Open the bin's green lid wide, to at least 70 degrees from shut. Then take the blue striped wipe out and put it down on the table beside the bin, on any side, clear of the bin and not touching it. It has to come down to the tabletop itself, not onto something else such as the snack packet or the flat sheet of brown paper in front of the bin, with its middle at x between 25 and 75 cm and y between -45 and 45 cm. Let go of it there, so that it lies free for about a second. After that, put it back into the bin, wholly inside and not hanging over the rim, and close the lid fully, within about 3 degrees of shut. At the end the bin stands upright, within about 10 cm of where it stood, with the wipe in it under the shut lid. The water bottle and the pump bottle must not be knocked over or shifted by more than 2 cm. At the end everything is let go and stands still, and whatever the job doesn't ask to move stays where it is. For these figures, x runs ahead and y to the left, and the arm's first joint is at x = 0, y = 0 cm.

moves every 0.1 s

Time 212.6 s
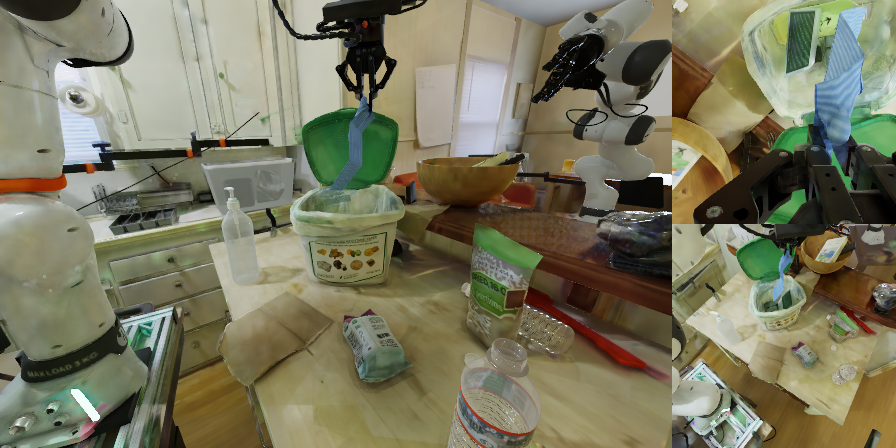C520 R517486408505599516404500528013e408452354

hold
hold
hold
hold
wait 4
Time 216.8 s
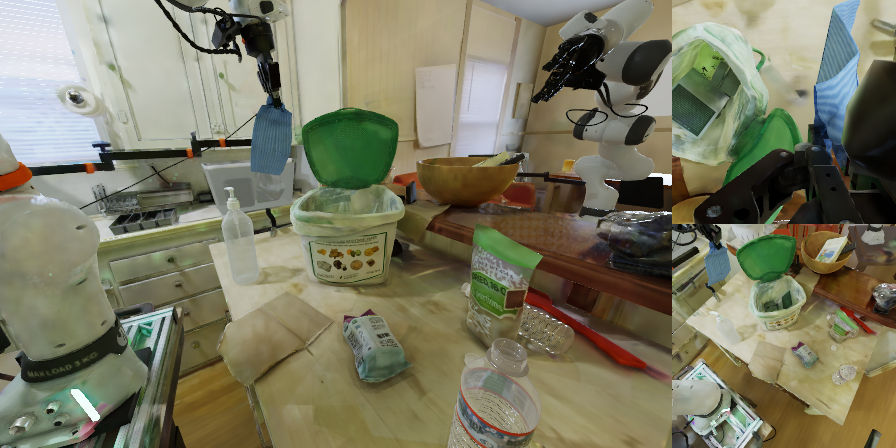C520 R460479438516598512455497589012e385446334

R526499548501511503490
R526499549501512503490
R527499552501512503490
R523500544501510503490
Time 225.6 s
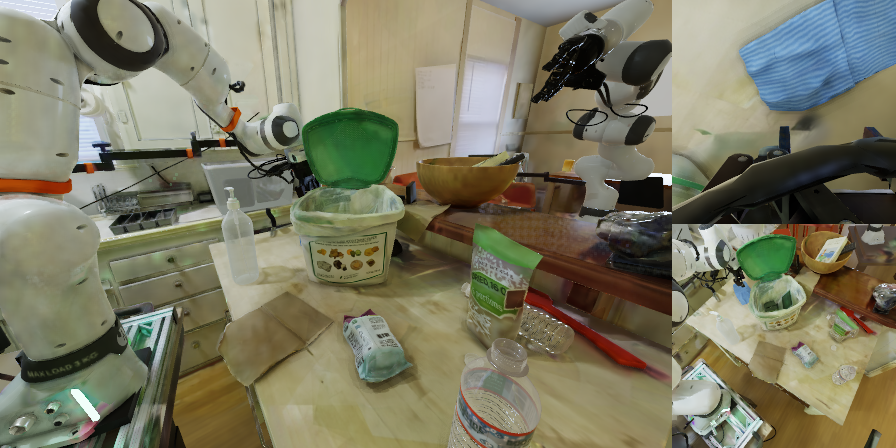C520 R477562470521598503537490592055e403458373

R497505502499499504500
R496503502500499503500
R497502501500498503500
R498501500
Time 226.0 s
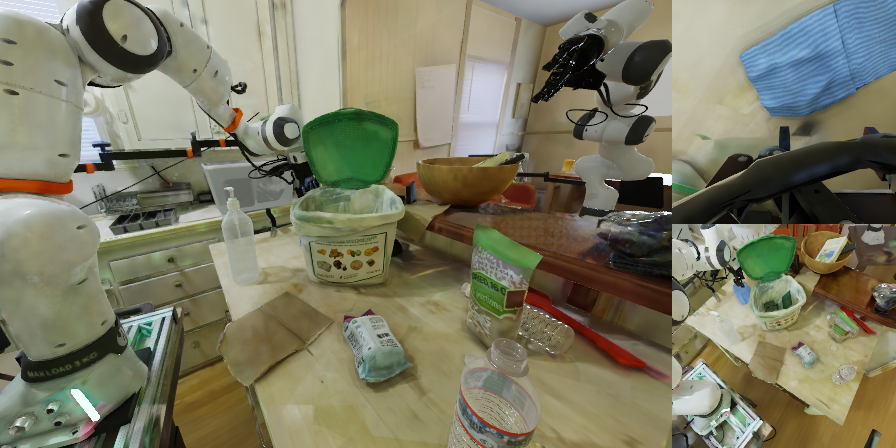C520 R476563471518598502537491593055e403459374

hold
hold
hold
hold
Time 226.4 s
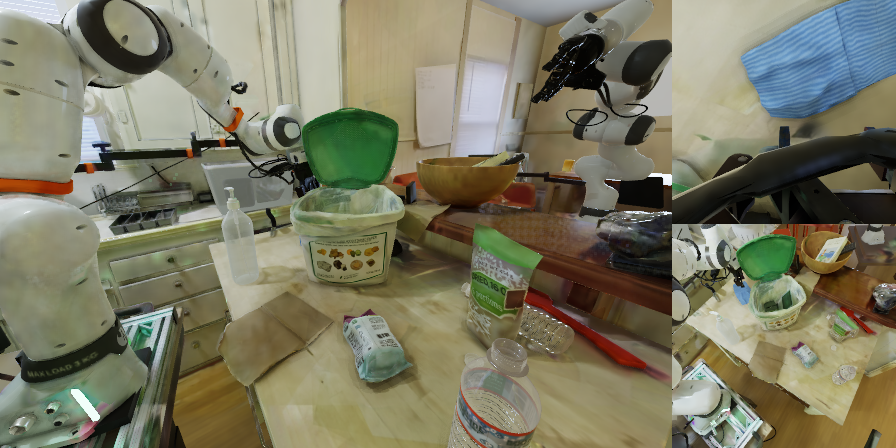C520 R476563471518598502536491593055e403459374

hold
hold
hold
R498508506499496501500
R497515511498491503500
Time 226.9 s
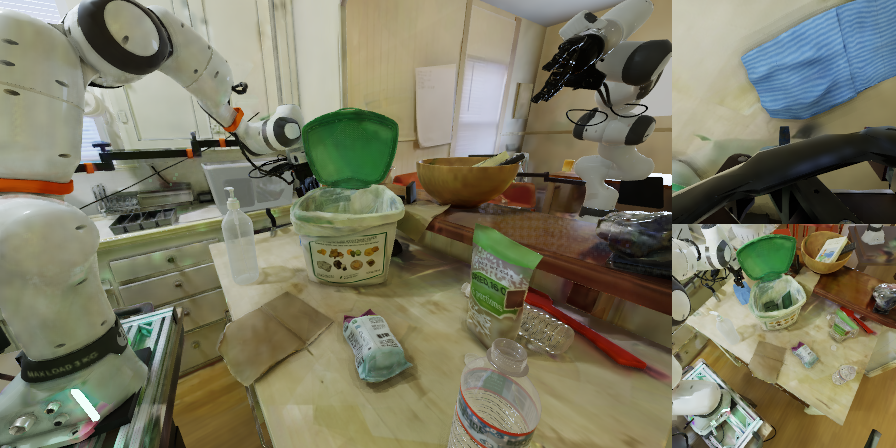C520 R476564472517599502534492594055e404459375

R496525519498485505500
R497532524497482507500
R496536529497479508500
R493539536497478508500
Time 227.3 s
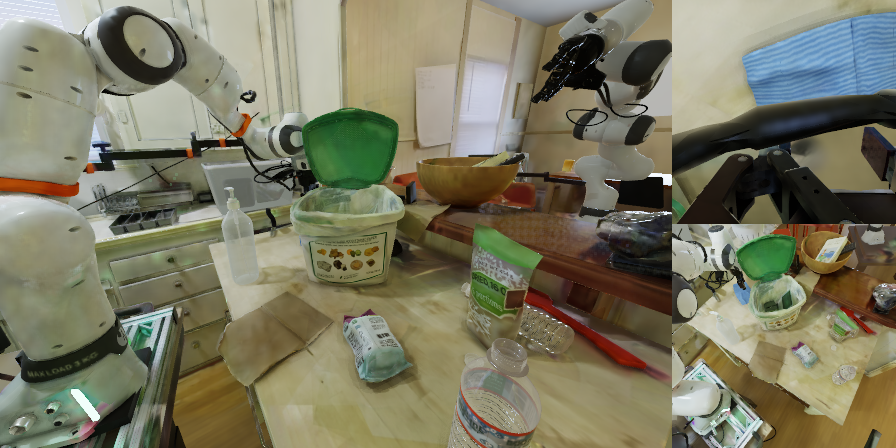C520 R476570473511599502521496598055e407462378

R500500500500500500500
R500500500500500500500
R497495499500503499500
R496495499
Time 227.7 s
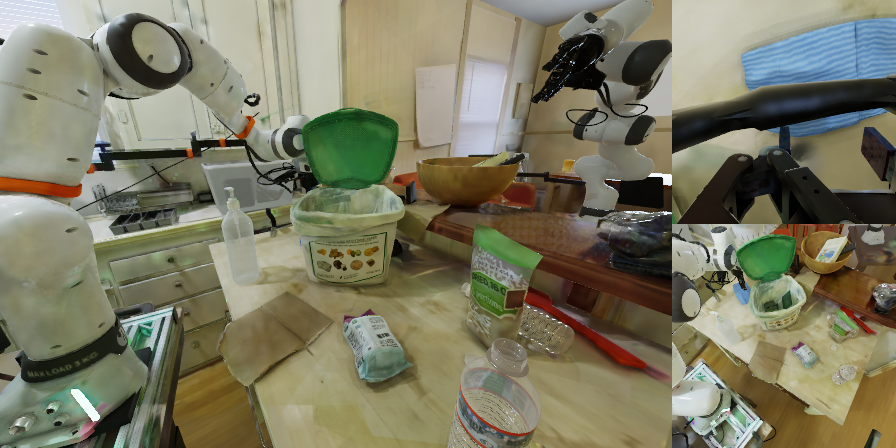C520 R477572473510600502517497598055e409464379

R496495499
R496496498
R497496498
R496493497
R496491495500502498500
R496489493500502497500
R496488492500502497500
R496489489500502497500
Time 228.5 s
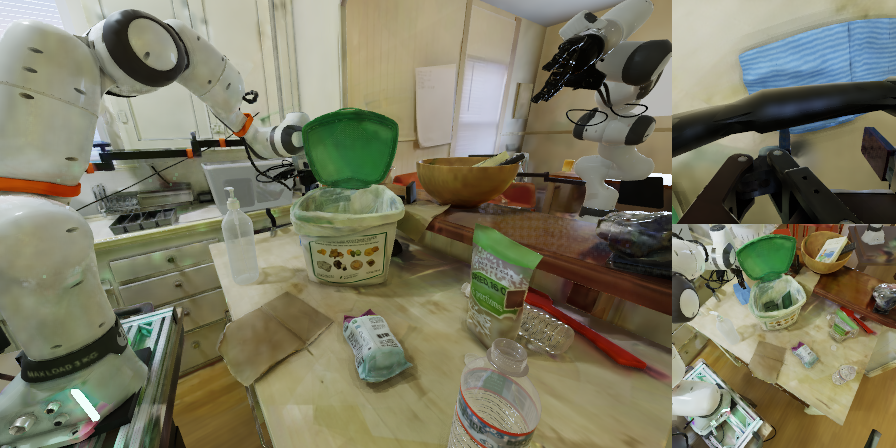C520 R477569474510599503518495598055e408463378

R497490488499502497500
R497491487499502497500
R498491487499502497500
R499491487498501498500
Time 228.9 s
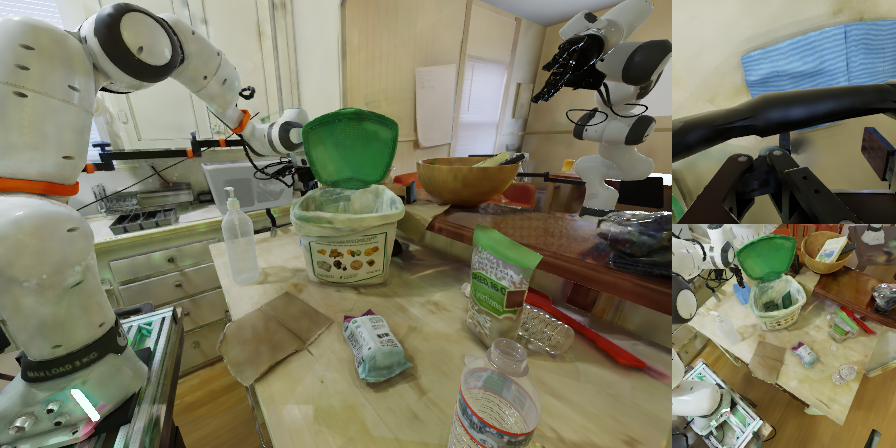C520 R476567473511599503519495598055e407461376

R499490487
R499490487
R500489488
R500489489
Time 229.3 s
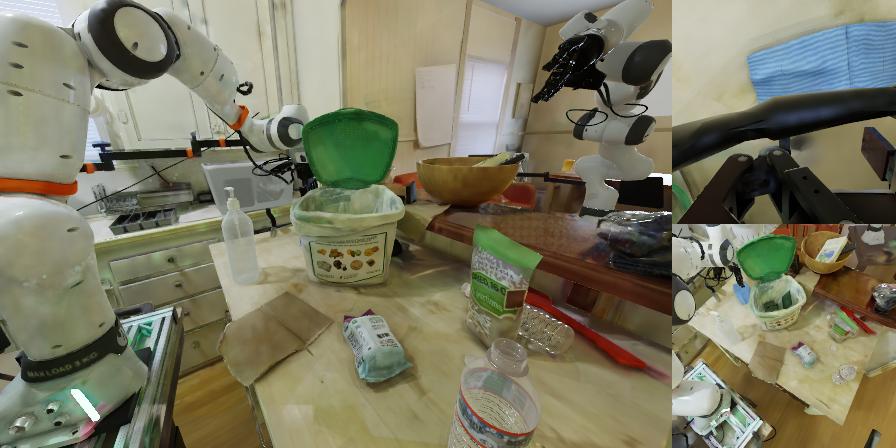C520 R475564472510599503519495598055e406460375

R500490489
R500491489
R500491489499500499500
R500491489
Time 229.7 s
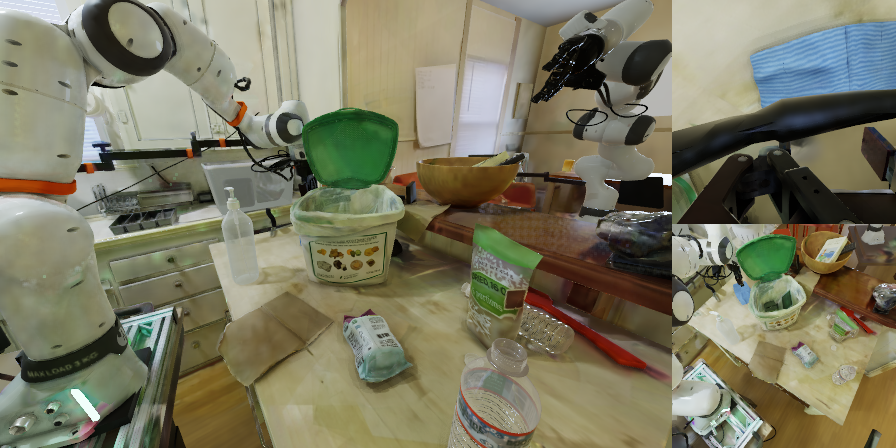C520 R475561472510599503519495598055e405459374

R499490490
R499490490
R499490490499499500500
R499490490
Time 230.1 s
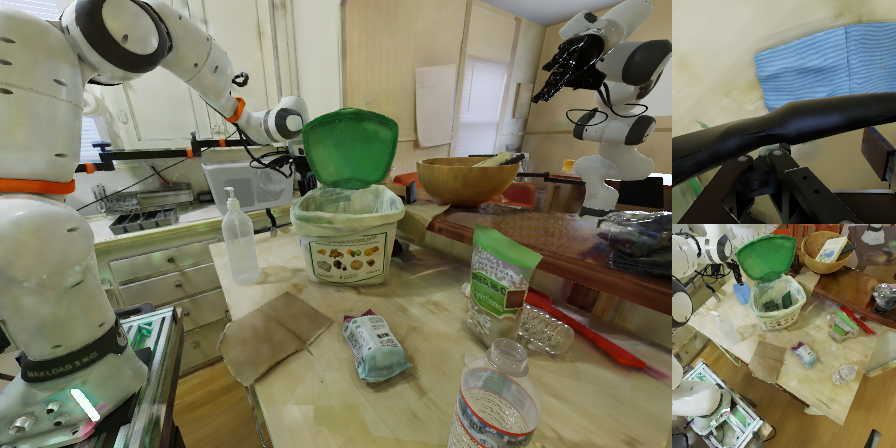C520 R474558471510599502519496598055e405458372

R500490491
R500489492
R500489493499499501500
R500491493
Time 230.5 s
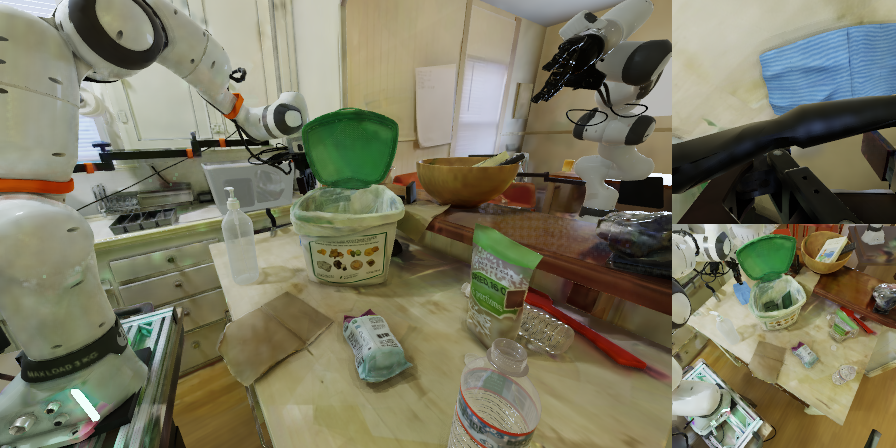C520 R474555470509600502520496598055e404458371

R501491494
R501490495
R501490495
R501489495500498501500
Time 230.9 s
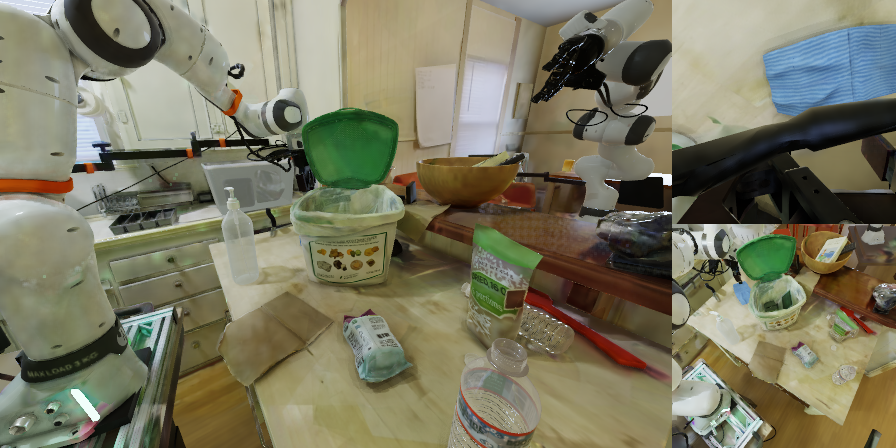C520 R473553469509600501520497598055e403457370

R500488495
R501488495
R501488495500499501500
R501489495
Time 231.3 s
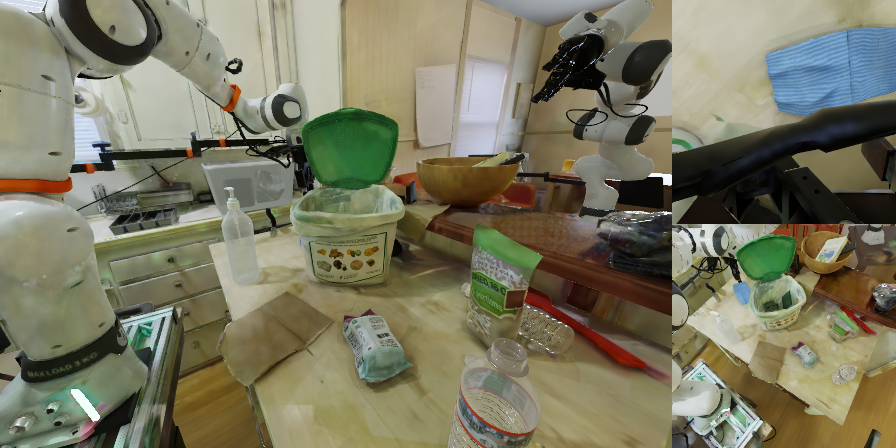C520 R473550468508600501519497598055e403456369

R501489495500499502500
R501491496
R501491497500498502500
R501491498500497502500
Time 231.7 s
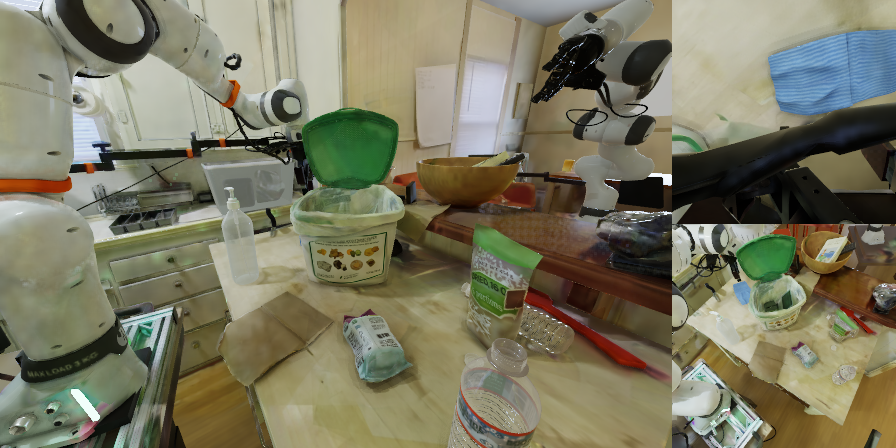C520 R472547468507600501519498598055e403456369

R500490499500497503500
R500490500500497503500
R501490501500497503500
R501490501500498503500
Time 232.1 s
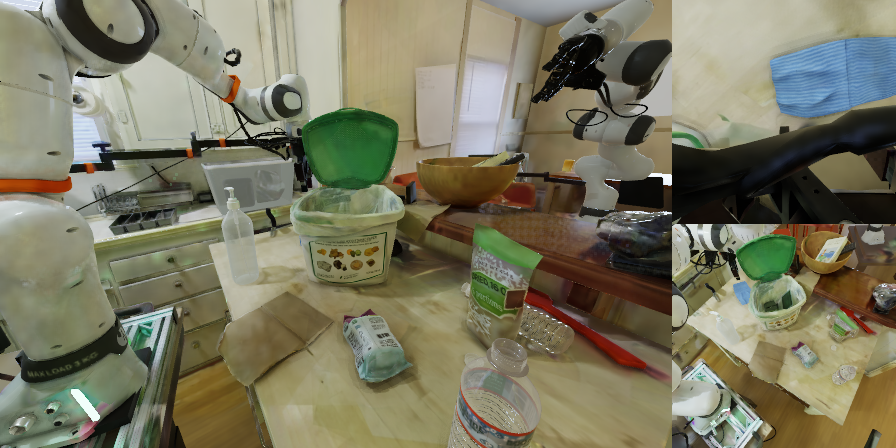C520 R471544468504600501517499599055e403456369

R501496504500497504500
R502501506500497505500
R503505508500496505500
R504509510500496505500
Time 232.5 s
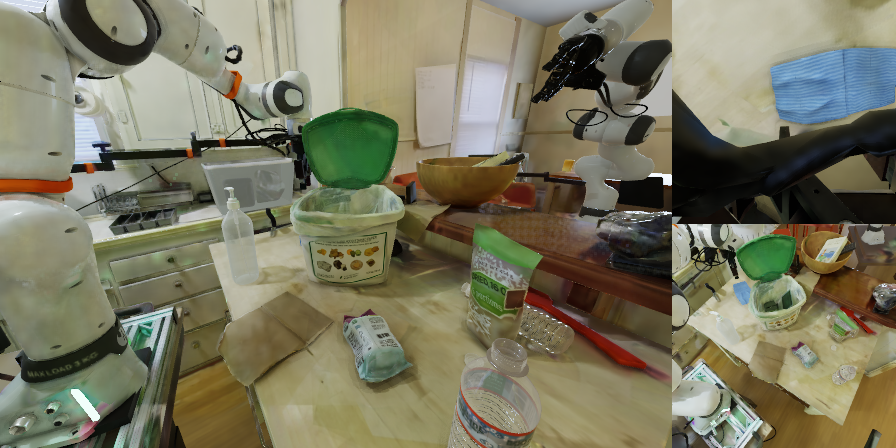C520 R470543469500600501514499599055e404457370

R505510511500496505500
R505510512500496505500
R505509512500496505500
R505509512500496505500
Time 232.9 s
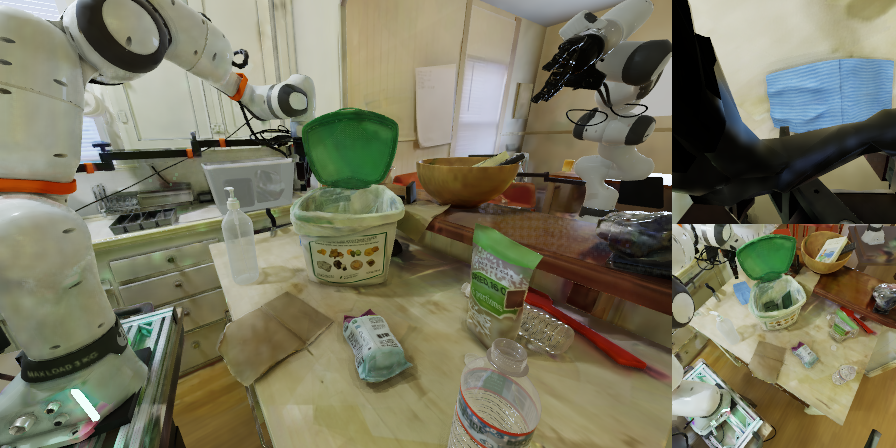C520 R470545471495600501511500599055e406459372

R505508510500496504500
R505508510500496504500
R505508510500497504500
R505509511500497504500
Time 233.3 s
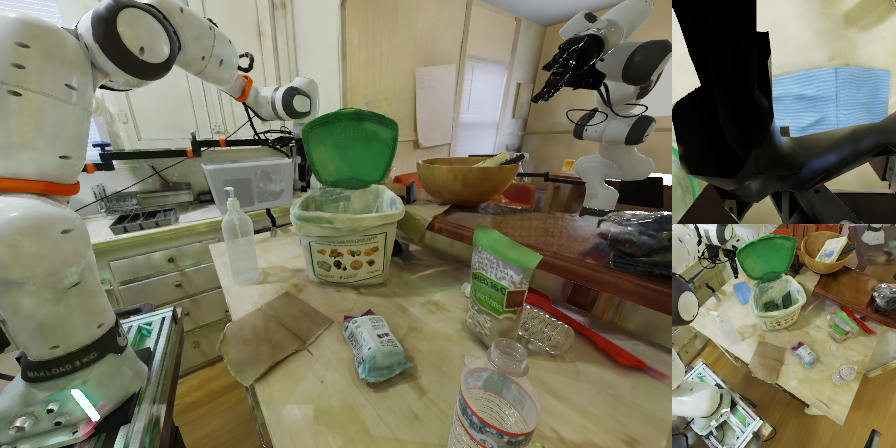C520 R469546473491600500508500600055e408461375

R506509511501497504500
R506510511501496504500
R505510510500496504500
R505510510500497504500
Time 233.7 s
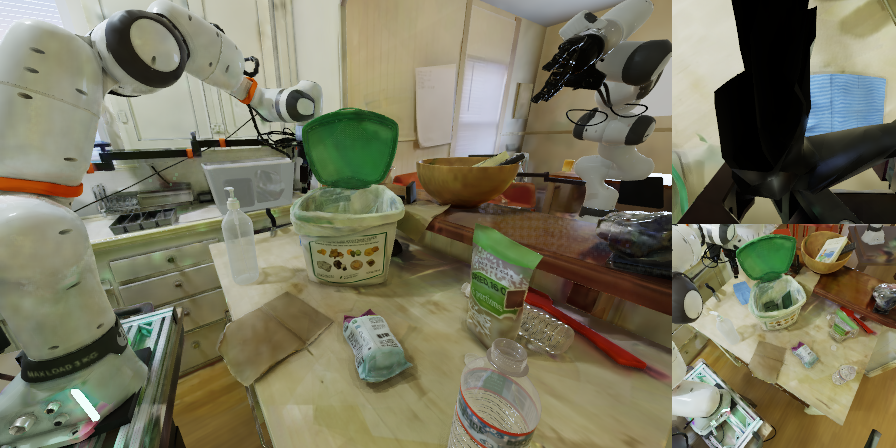C520 R469548476487599500505500600055e410464377

R505510511500497504500
R505510511500497504500
R506509510500497504500
R506510509500497504500
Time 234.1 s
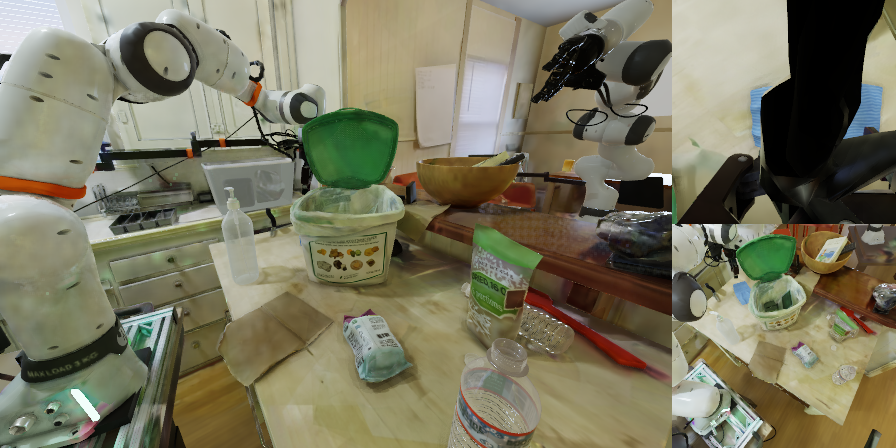C520 R469550478483599499502501600055e412466380

R506510509501497504500
R506511509501497504500
R506512509501497504500
R506512509500497503500
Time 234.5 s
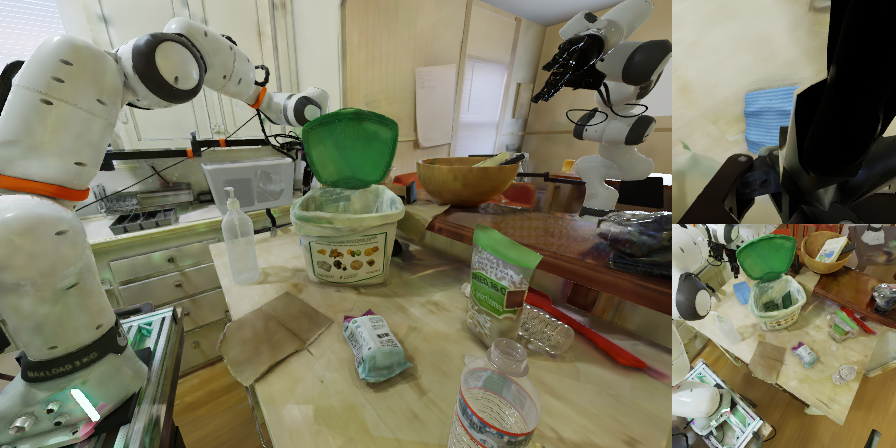C520 R469552480480598499500501600055e414469382

R506512509500498503500
R505512509500498504500
R505512509501497504500
R506513509501497504500
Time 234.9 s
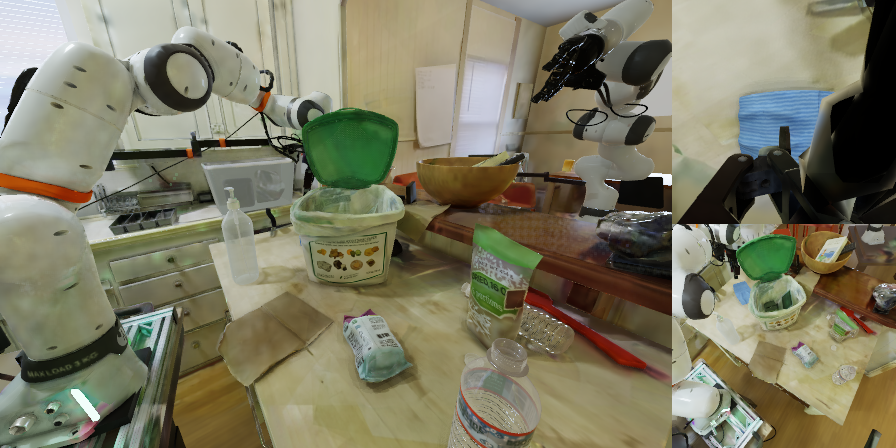C520 R468554482476597499497501600055e416472384

R506511508501498503500
R506512506
R506512506500499502500
R506513505
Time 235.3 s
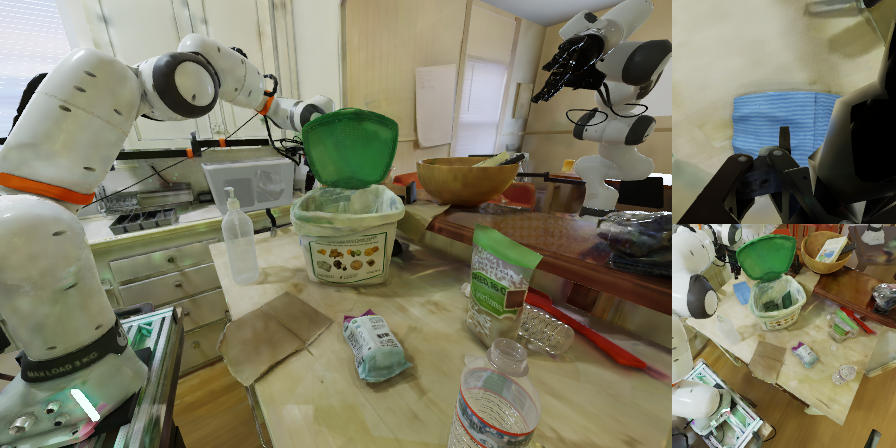C520 R468556483474597499496501600055e418475386

R506514505500499502500
R506515505
R506515504501499502500
R506514504
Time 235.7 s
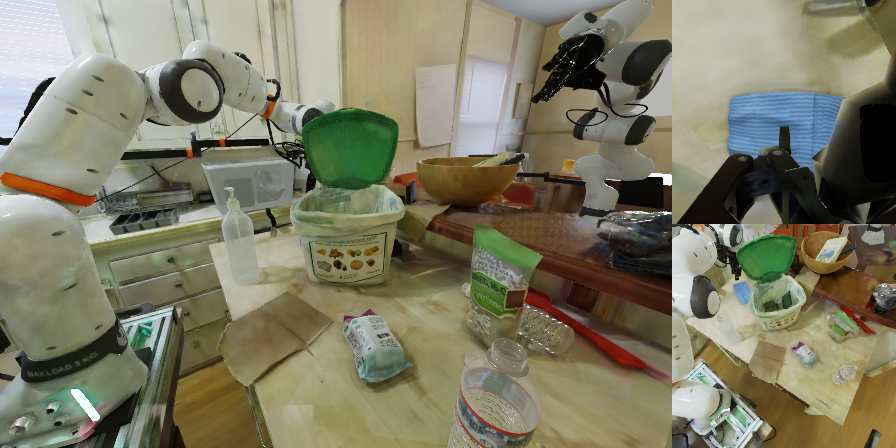C520 R468559484473596498495501600055e419477387

R506514504501499502500
R506514505
R506513505
R506513504501499501500
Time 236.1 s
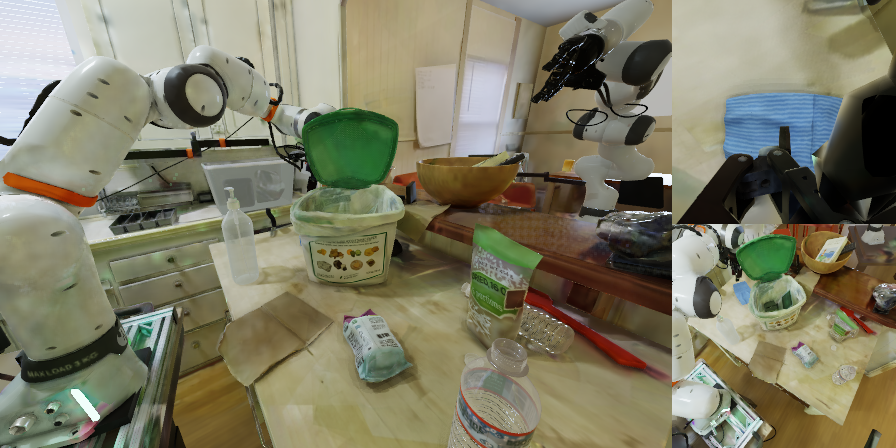C520 R469562485472596498495501600055e420479388

R506513504
R506514504501499502500
R507515504
R507516504
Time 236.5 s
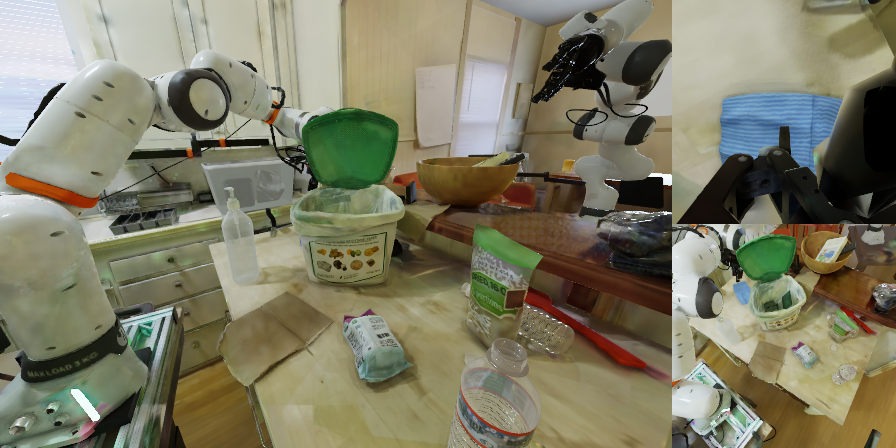C520 R469564485470595498494500600055e421480389

R506516504
R506515504501500502500
R506515504
R507515504
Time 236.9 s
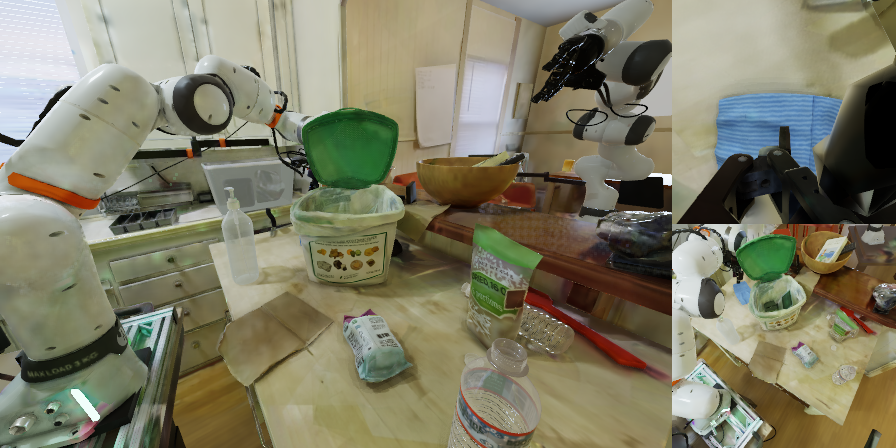C520 R469567485469595498494500600055e422482390

R507514504502499501500
R506514504
R506514504
R506515504
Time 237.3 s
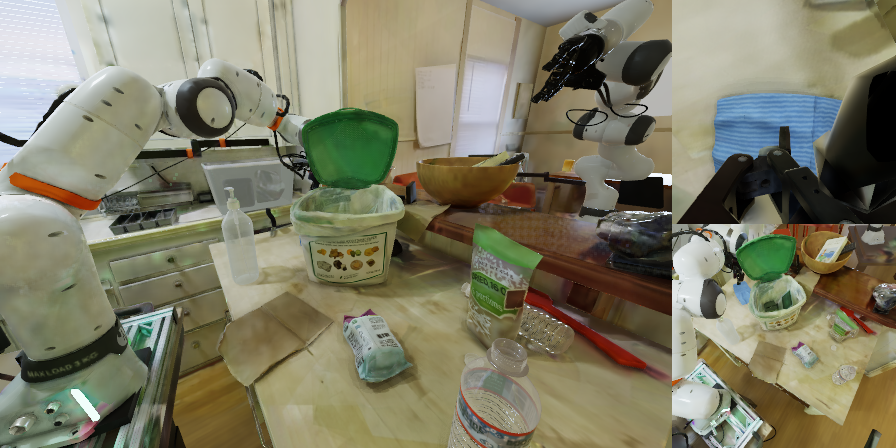C520 R469569485467595497493500600055e423484390

R507516504
R507517505
R507518504
R506518504
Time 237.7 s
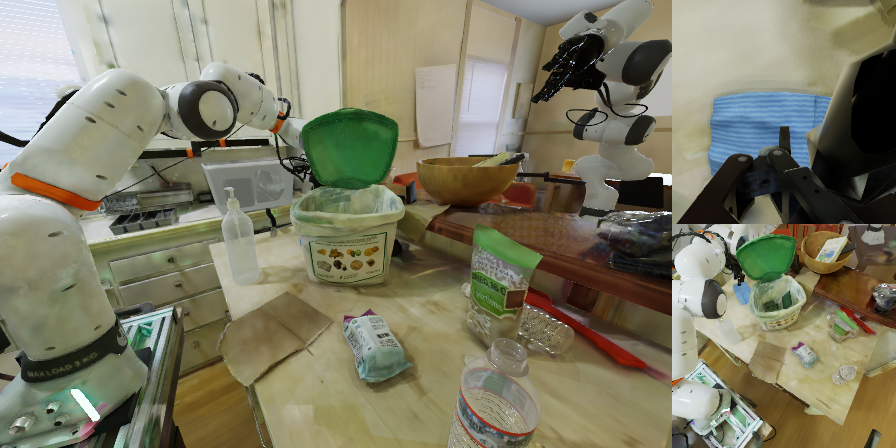C520 R469572486467594498493500600055e423485391

R506518504
R506518503
R506516503
R506516502503501499500
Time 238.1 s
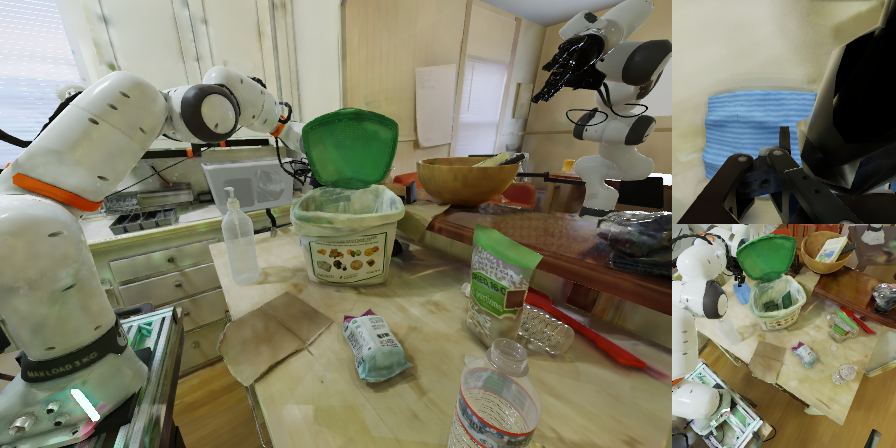C520 R469575486467595498493500600055e424486391

R505516502
R505517501
R504518499
R504518499
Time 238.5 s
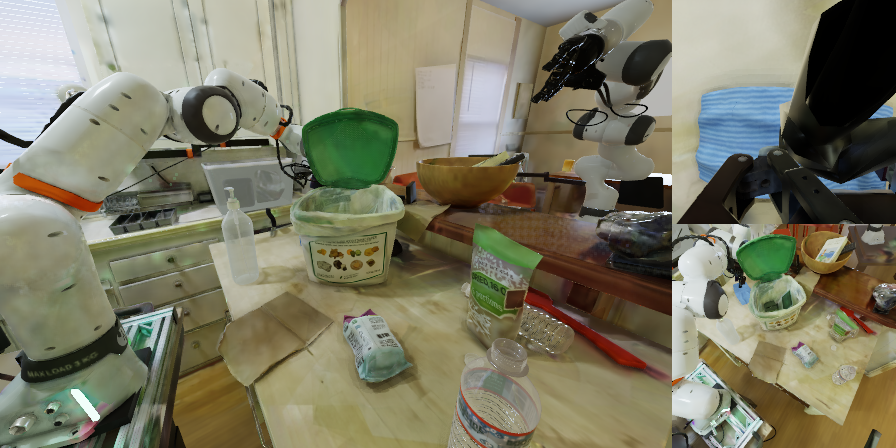C520 R470578487468595499493499600055e424487391

R503518499
R503517499
R503514499
R503511499
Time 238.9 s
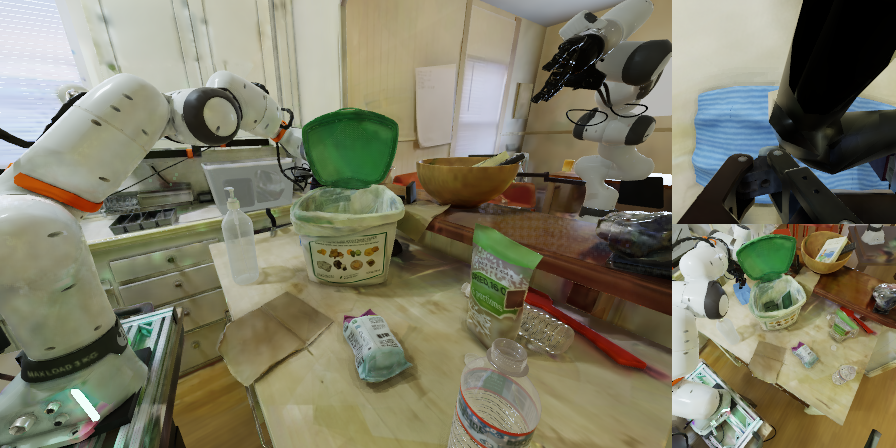C520 R470580487468595499493499600055e424487392

R504509500
R504508500
R503507499
R502505499
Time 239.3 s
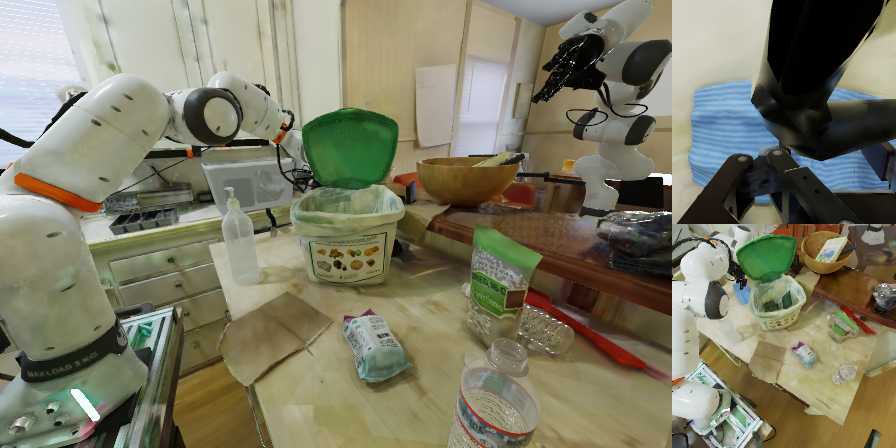C520 R471582487468595500493498600055e425487391

R500502499
hold
hold
hold
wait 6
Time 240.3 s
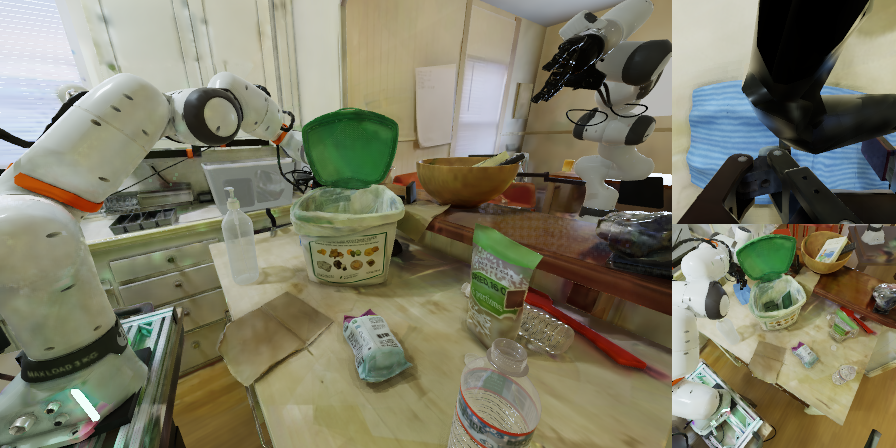C520 R470582487468595501493497600055e425487391

hold
hold
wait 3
R500505499
R500509499
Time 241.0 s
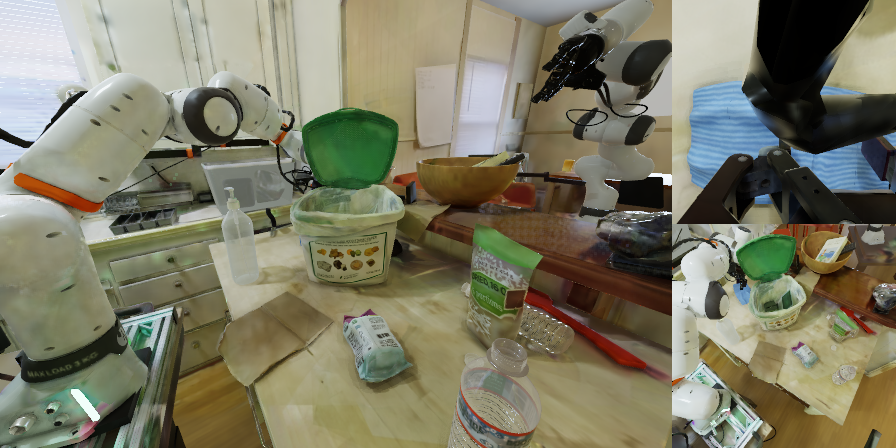C520 R470582486468595500493497600055e425487391

R501514499499499501500
R502516500
R503514501
R504515502
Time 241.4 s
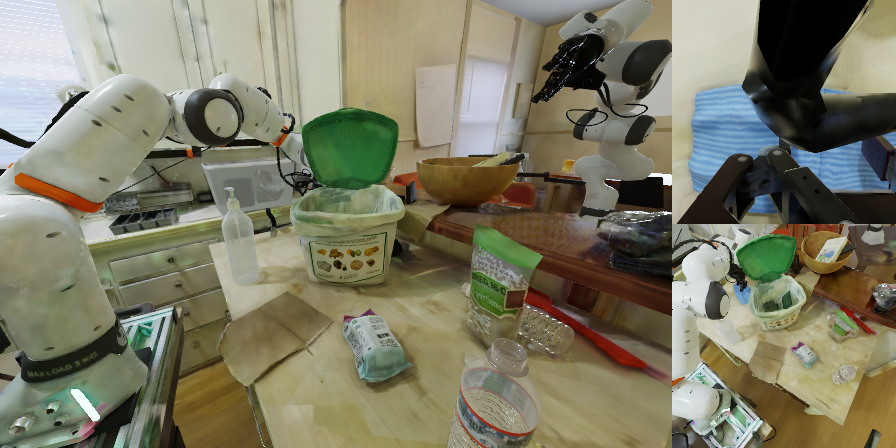C520 R470585485467594499493498600055e425488392

R505515503
R505516503500499499500
R505516504
R505517504499499500500
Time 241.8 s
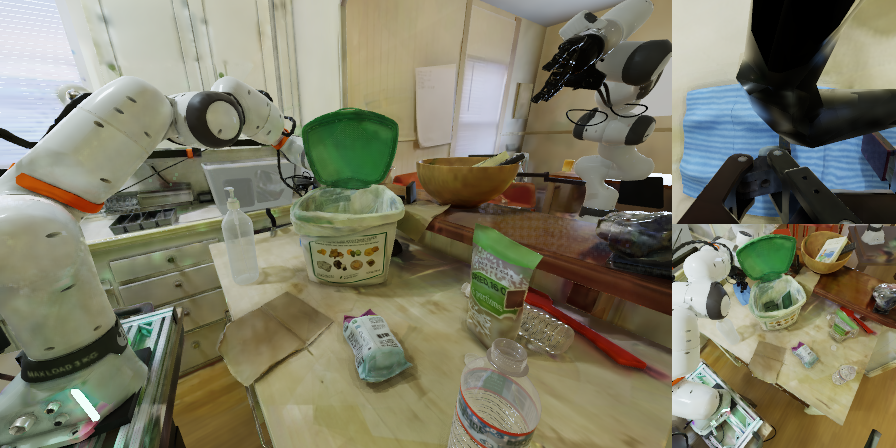C520 R469588485467594499493499600055e425489392

R506516504
R506513505
R507509505
R508507506
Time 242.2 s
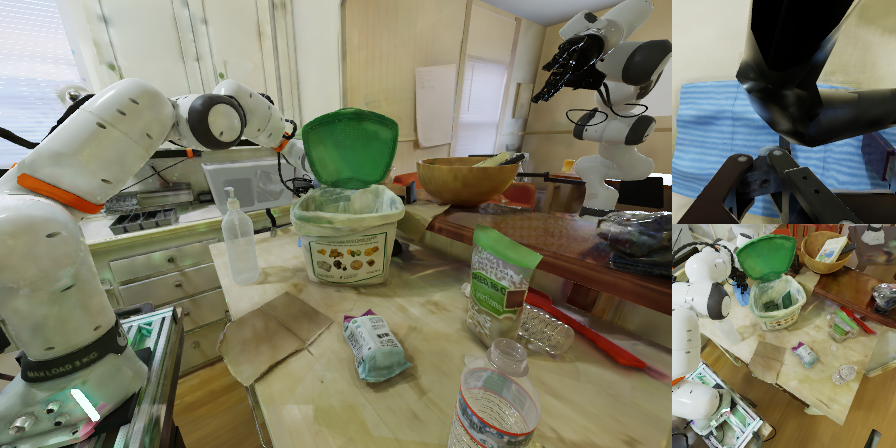C520 R469590484466594498493500600055e426490392

R508506507
R508506507
R508506507
R507505506
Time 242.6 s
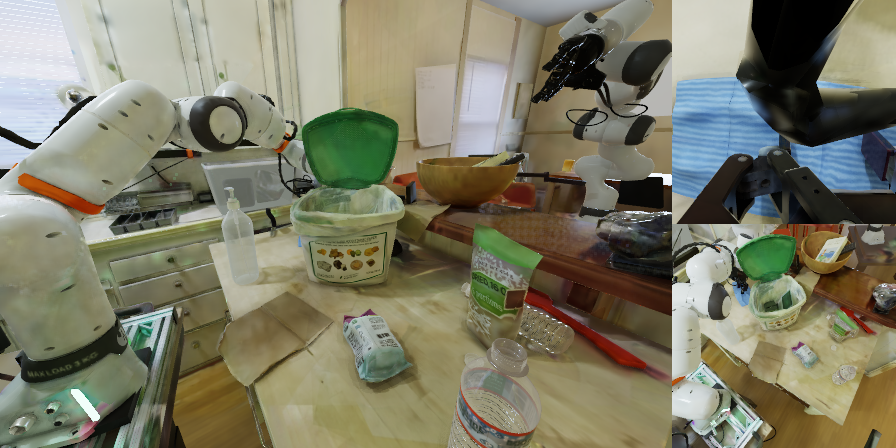C520 R470591485466594498492499600055e426491393

R506503504
R504501502
R503499500
R501498499
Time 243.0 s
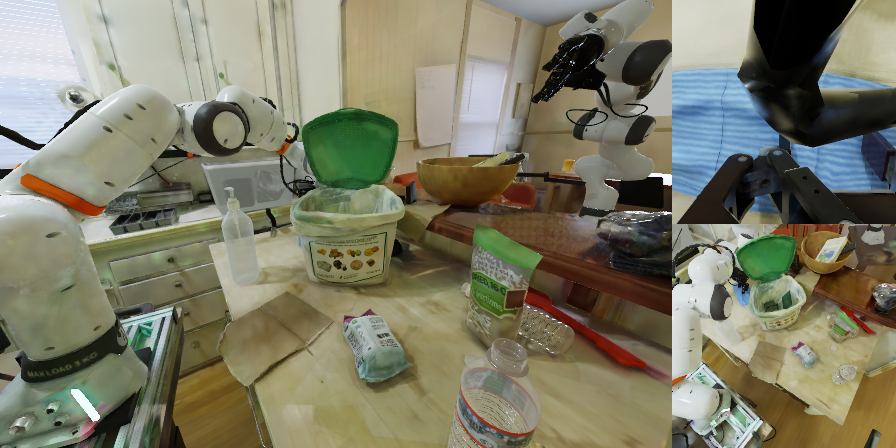C520 R471592487467594498492499600055e426493394

R499498498
R498498498
R498498498
R498499499
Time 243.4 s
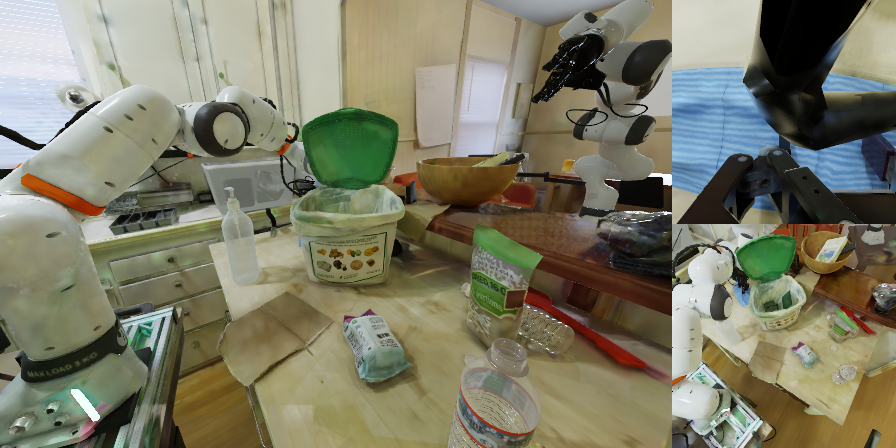C520 R471591486467594498492499600055e427493394

R498499499
hold
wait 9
R500499499500500500460
R500499499500500500460
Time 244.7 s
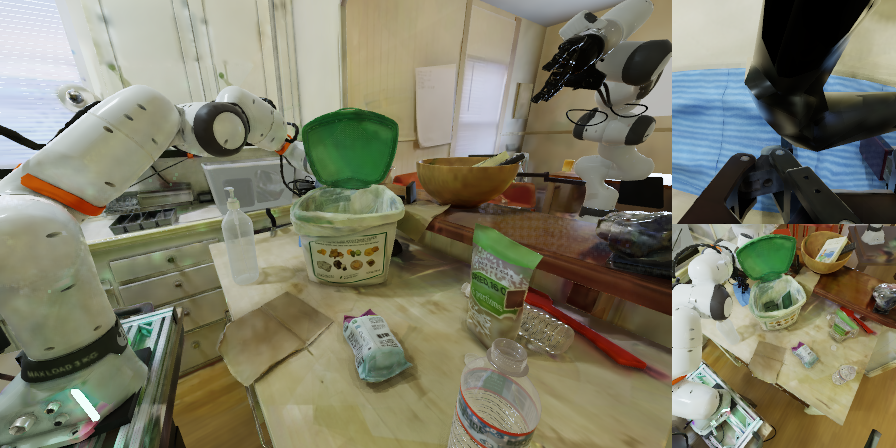C520 R471591486467594498492499600048e426493394

R500499499500500500460
R500500499500500500460
R500501499500500500466
R500502499500500500476
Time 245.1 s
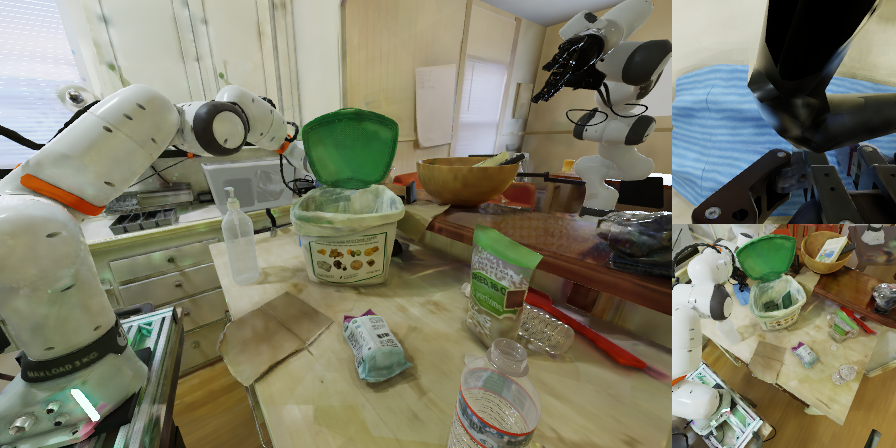C520 R471591486467594498491500600014e426493394

R500502499500500500485
R500501500500500500488
R500501500500500499488
R501500500500500499488
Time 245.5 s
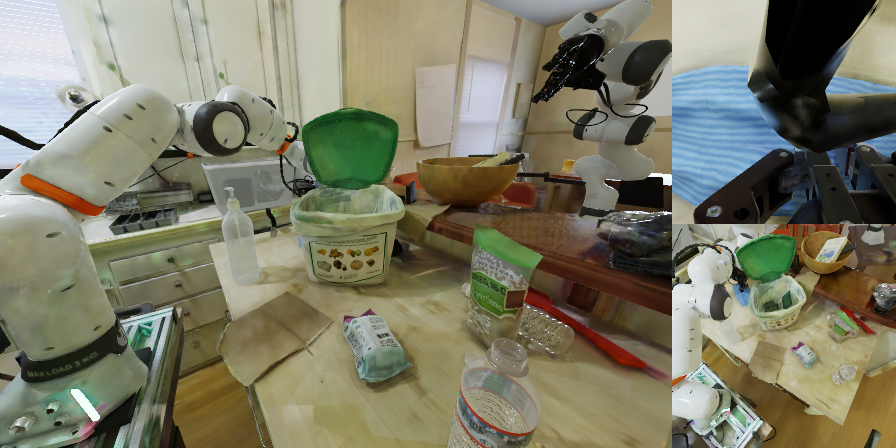C520 R471591486467594497491500600012e426493394

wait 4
R500491501
R500481501
R500469501
R499460500500500499490
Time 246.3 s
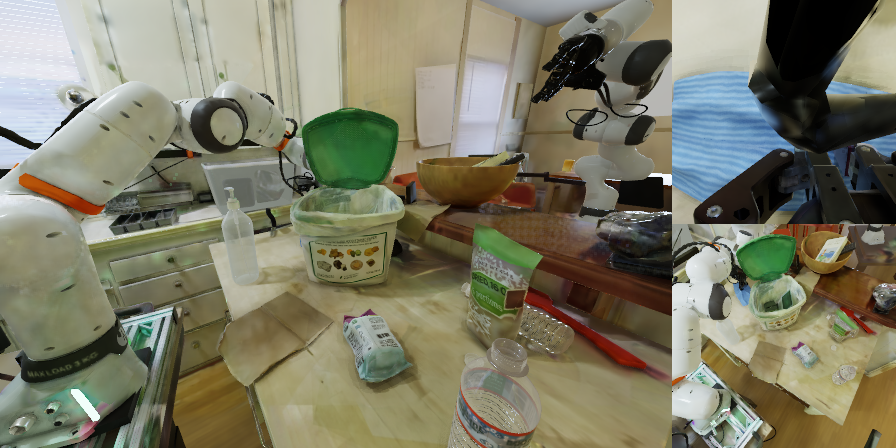C520 R472587487468595498491499600012e426490393

R498453499
R498449498500501500490
R497447498500501500490
R497446498500501499490
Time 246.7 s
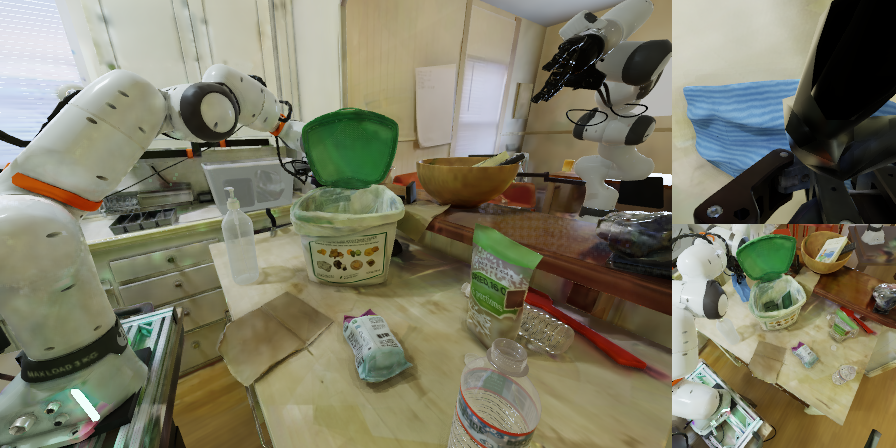C520 R472572487470595500491497600012e423484390

R497443496501500497490
R497440494502499496490
R495438492502499495490
R493437489502499495490
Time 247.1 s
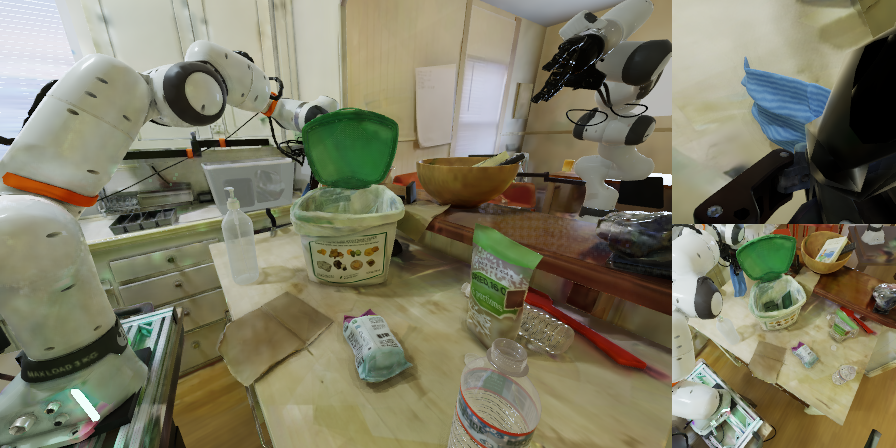C520 R472554486476597503489494599012e420477386

R491438488502499495490
R491439487502499495490
R490438487502498494490
R489438487502498493490
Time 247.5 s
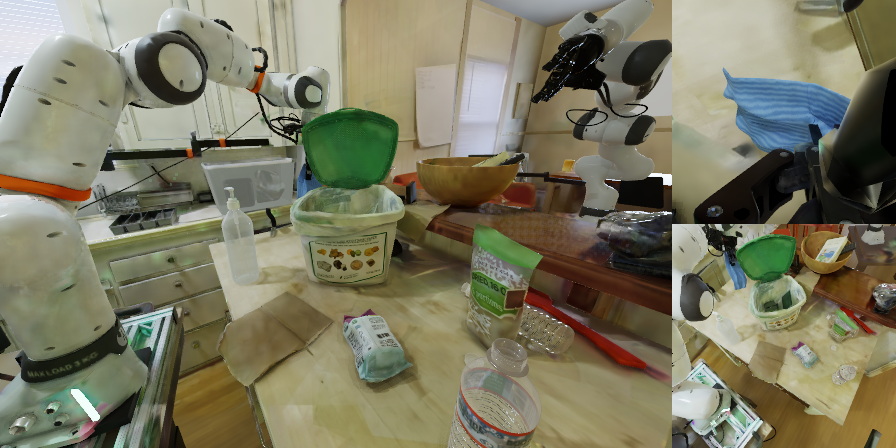C520 R471534484483598506486491599012e415468380

R486434487502496492490
R484431487503495490490
R482428487503493489490
R482427487503493489490
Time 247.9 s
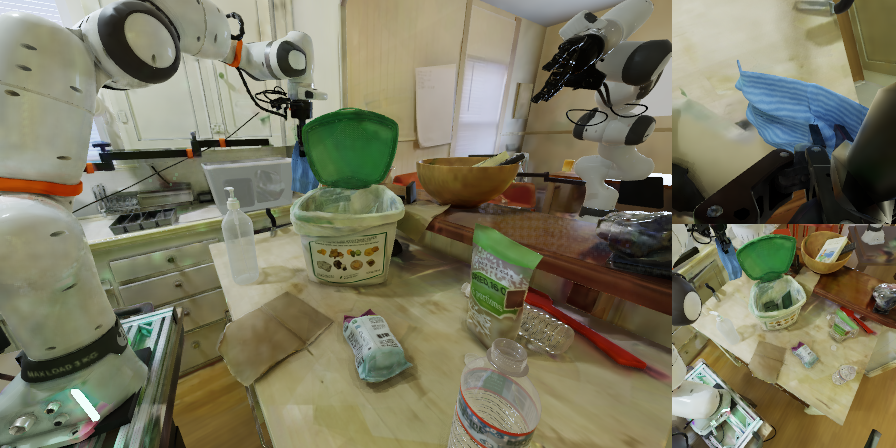C520 R467513481494599510480489597012e408460374

R482428486503492489490
R484429487503491489490
R487438488503492490490
R489445491502492491490
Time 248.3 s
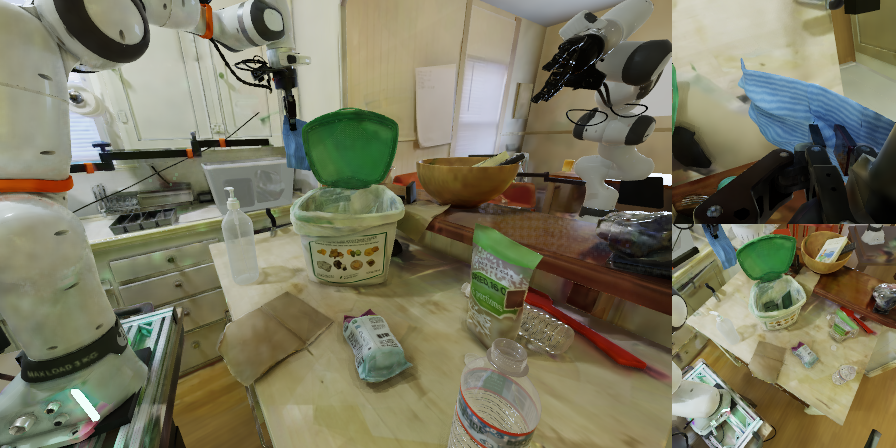C520 R462491478506599514473488595012e401455367

R494466495501494495490
R499483499500496498490
R502495501499497500490
R504500503
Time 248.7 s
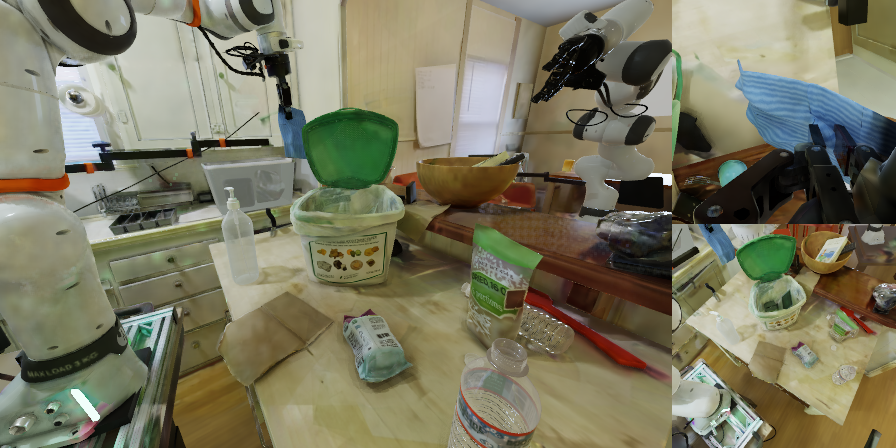C520 R460484476509598516470487594012e399453365

R504501503
R504501503
R504500504
R504498504
